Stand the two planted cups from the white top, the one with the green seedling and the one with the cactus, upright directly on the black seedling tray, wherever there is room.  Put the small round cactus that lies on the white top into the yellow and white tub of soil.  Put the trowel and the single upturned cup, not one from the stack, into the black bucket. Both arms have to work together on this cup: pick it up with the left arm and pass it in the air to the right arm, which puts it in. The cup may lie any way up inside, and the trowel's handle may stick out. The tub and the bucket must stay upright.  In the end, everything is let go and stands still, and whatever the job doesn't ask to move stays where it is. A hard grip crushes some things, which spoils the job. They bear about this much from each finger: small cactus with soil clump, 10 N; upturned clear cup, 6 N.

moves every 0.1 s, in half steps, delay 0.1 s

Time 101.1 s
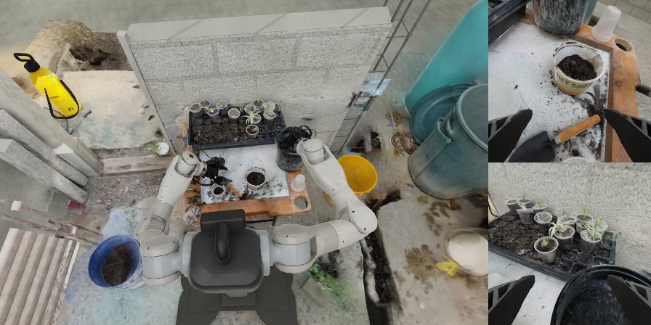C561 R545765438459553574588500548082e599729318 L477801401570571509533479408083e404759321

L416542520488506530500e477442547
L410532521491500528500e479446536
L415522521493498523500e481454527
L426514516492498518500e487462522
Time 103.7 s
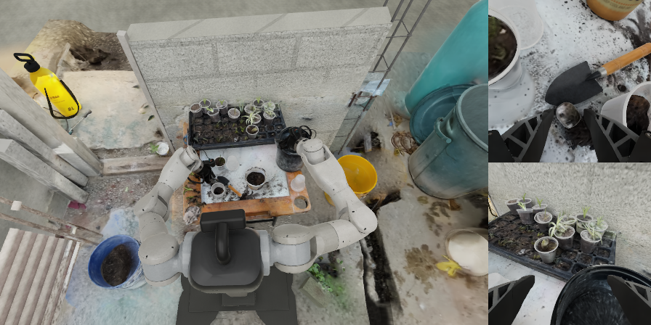C561 R545765438459553574588500548082e599729318 L459826406546589495532479408035e407747336

L503514498
L502510496
L501506497500502500483
L503504498500502500483
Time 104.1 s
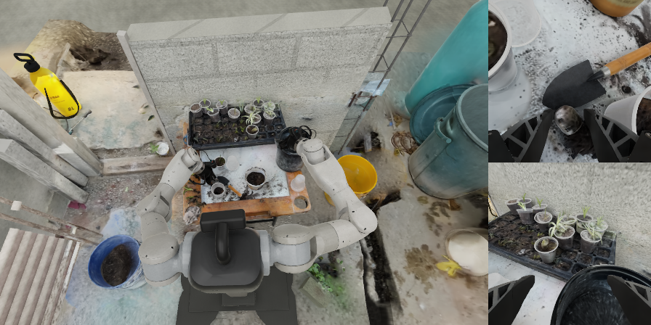C561 R545765438459553574588500548082e599729318 L459828407546589496531479407027e409748336

L501502497500500500491
hold
hold
hold
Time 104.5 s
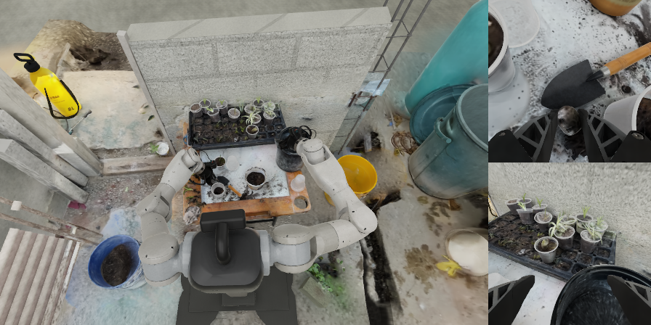C561 R545765438459553574588500548082e599729318 L459828406546589496531479407021e408748336

L500486500500500500507
L500470500
L501454502
L502448503
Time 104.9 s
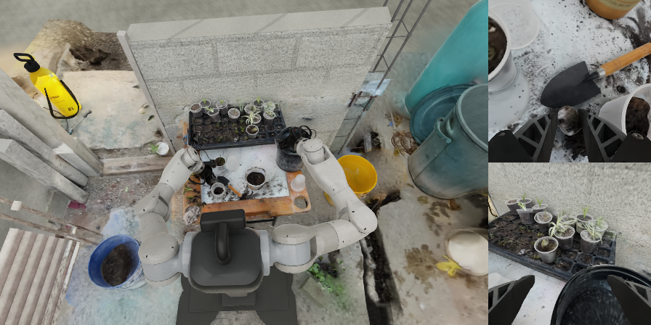C561 R545765438459553574588500548082e599729318 L459824406546589495532479408021e407747336

L504468502
L504488502
hold
hold
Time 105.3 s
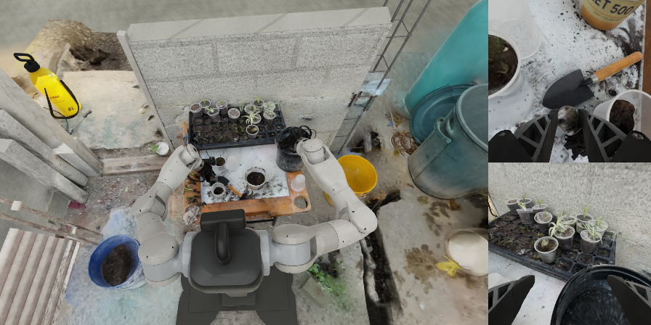C561 R545765438459553574588500548082e599729318 L459819406546589496531479407021e405746336

L500472500
L502444499
L508410505
L514392503
L516384504
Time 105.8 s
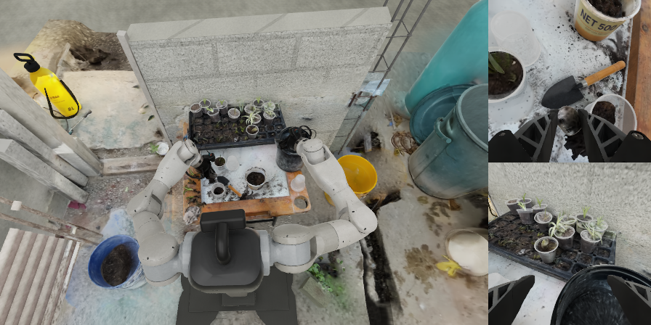C561 R545765438459553574588500548082e599729318 L460804406546589495532478408021e401740337

L518388503502500499500
L521390504e482436520
L523390503502498499500e485428521
L538428505502496503500
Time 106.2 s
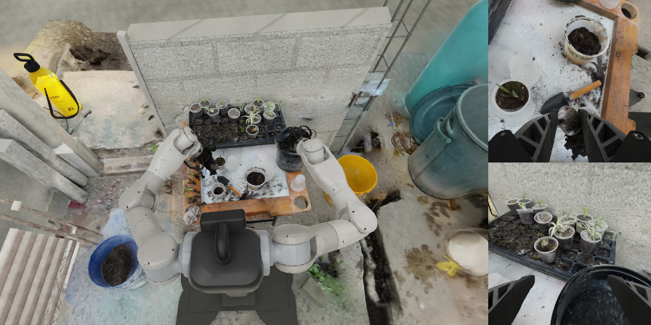C561 R545765438459553574588500548082e599729318 L464781407547588496533478408021e399731340

L560464504501494502500
L564484499
L556504504500496500500
L551526507502492503500e519462521
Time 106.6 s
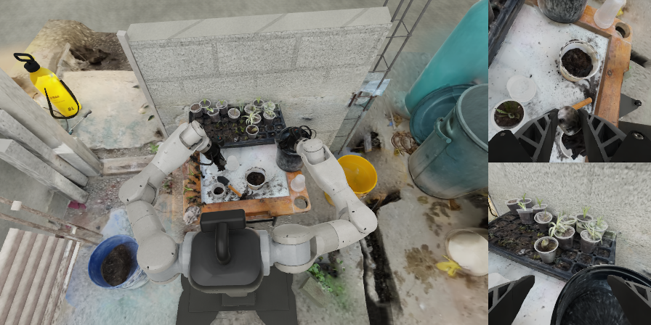C561 R545765438459553574588500548082e599729318 L477776407547588498536478409021e401724344

L555542502501492502500
L532524502
L535526500498498501500
L547534505499494503500e535504516
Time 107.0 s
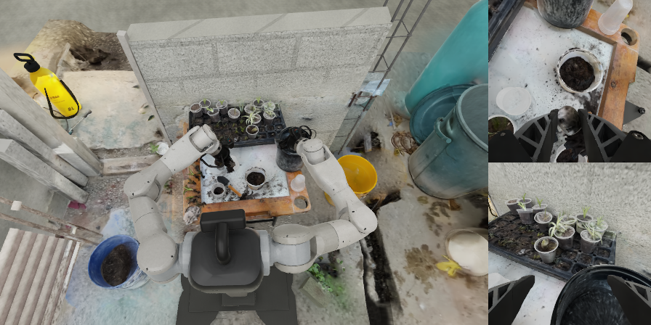C561 R545765438459553574588500548082e599729318 L486782408547588500541479411021e406722347

L560542499498494501500
L532526502
L533526501500496500500
L548534506
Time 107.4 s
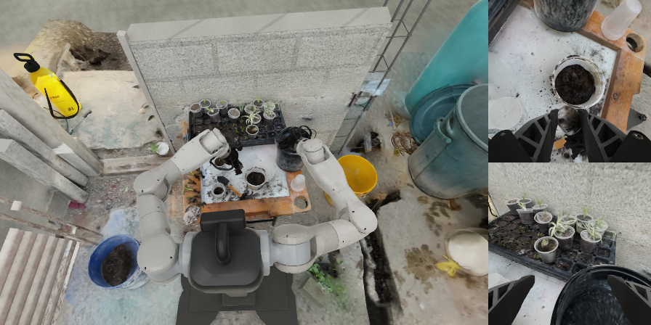C561 R545765438459553574588500548082e599729318 L495789409546589502544479413021e414724350

L562542498500496500500e551512511
L533526504e528496509
L530526503500496500500
L545534508500494500500
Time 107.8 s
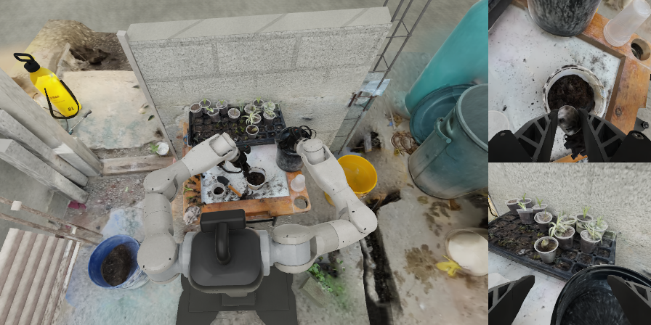C561 R545765438459553574588500548082e599729318 L505795409546589504546479414021e422726351

L560544499498494501500
L547550505500494500500
L537558504499494498500e548508502
L518548503e534498503
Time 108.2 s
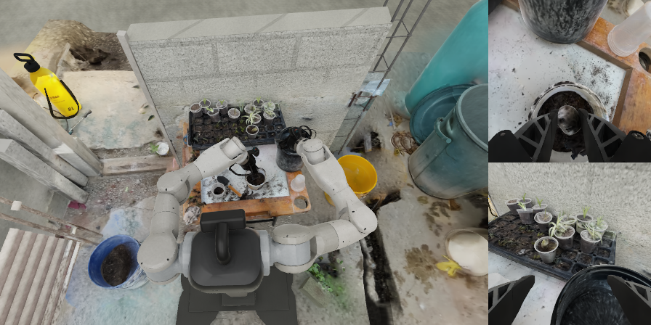C561 R545765438459553574588500548082e599729318 L516806408547588504549477416021e432730351

L503544505
L499552505
L497546499
L496526500
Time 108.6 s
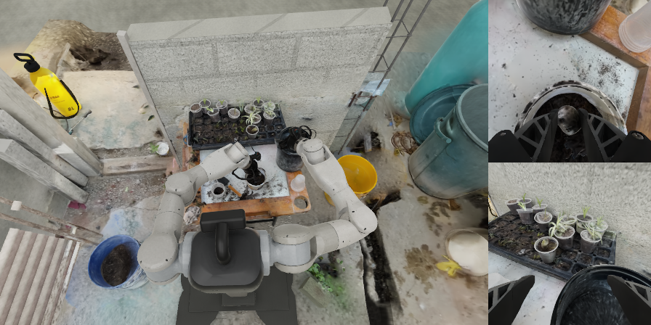C561 R545765438459553574588500548082e599729318 L517815409546589504550478416021e437732351

L498508504501500502514
L499506498500500500512
L502502499500500500506
hold
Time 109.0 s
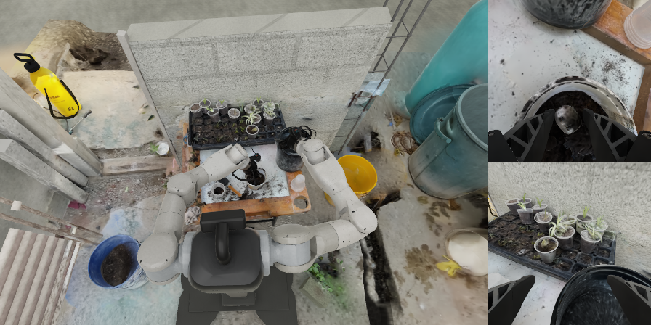C561 R545765438459553574588500548082e599729318 L517816409546589505550479416033e438733351

hold
hold
L497480502
L494460501
